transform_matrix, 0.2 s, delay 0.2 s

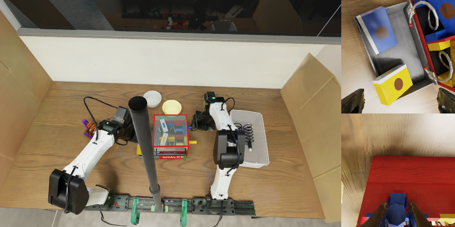R 373 -155 114, -2 43 -90, -100 -5 -1, 21. L 288 119 163, 31 -35 -89, -28 -92 26, 69. Camera -112 -36 1008, 54 0 -84, 3 -100 2
right matrix: 0.052 -0.998 -0.018 0.373 -0.900 -0.055 0.433 -0.155 -0.433 -0.007 -0.901 0.114; gripper: 0.021
left matrix: 0.909 -0.279 0.309 0.288 -0.166 -0.923 -0.346 0.119 0.382 0.263 -0.886 0.163; gripper: 0.069

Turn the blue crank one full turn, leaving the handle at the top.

right matrix: 0.053 -0.998 -0.017 0.371 -0.897 -0.055 0.439 -0.155 -0.440 -0.008 -0.898 0.117; gripper: 0.020
left matrix: 0.909 -0.280 0.309 0.288 -0.166 -0.923 -0.346 0.119 0.382 0.263 -0.886 0.163; gripper: 0.070
